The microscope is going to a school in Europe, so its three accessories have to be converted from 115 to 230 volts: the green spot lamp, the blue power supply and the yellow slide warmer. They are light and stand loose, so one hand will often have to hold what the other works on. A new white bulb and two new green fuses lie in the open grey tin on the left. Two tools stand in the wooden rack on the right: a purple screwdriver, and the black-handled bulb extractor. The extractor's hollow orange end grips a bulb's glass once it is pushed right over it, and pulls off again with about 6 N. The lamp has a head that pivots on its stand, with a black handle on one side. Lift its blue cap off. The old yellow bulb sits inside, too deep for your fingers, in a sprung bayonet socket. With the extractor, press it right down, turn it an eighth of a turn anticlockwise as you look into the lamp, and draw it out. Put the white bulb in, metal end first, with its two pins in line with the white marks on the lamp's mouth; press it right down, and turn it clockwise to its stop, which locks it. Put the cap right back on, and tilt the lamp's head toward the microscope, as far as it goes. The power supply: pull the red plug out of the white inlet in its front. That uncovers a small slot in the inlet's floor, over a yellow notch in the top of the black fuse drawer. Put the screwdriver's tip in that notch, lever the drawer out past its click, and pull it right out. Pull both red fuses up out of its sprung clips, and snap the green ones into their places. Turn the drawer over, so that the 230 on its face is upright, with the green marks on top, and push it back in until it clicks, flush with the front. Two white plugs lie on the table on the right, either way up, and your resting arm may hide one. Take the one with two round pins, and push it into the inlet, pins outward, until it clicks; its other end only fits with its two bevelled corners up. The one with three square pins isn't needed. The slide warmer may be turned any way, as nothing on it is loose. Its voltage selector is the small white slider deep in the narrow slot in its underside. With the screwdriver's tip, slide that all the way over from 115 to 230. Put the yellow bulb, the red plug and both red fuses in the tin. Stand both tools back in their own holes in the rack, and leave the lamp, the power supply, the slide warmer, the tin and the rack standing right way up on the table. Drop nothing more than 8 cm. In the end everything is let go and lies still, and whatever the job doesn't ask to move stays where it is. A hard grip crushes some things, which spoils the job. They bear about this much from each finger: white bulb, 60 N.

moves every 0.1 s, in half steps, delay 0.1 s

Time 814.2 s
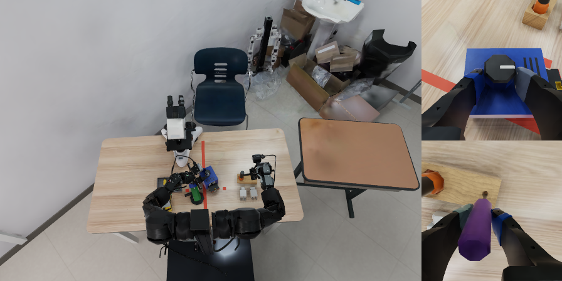C560 R559827381496597524599500515019e564767315 L494825385579547539544500410030e432772323

R500510500
R500508502
R500510502
R500510502
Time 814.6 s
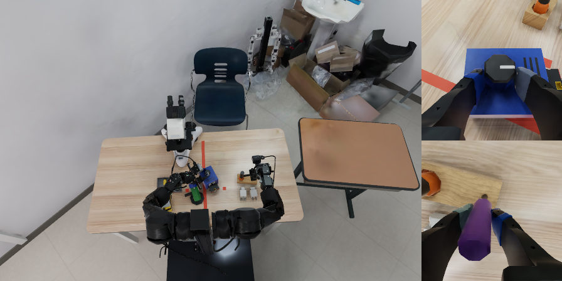C560 R559830380496597523599500515019e564768315 L494825385579547539544500410030e432772323

R500510502
R500512502
R500510502
hold
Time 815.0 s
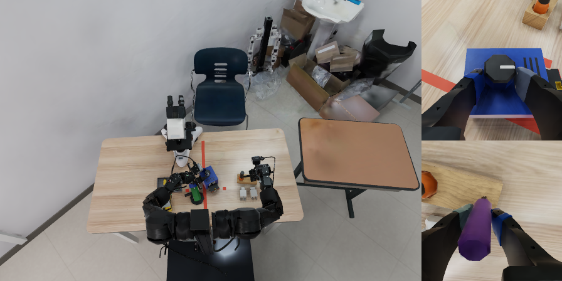C560 R559832380496597523599500516019e563768315 L494825385579547539544500410030e432772323

hold
R500500500
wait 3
R500500502500500500528
R500500500500500500528
R500500498500500500522
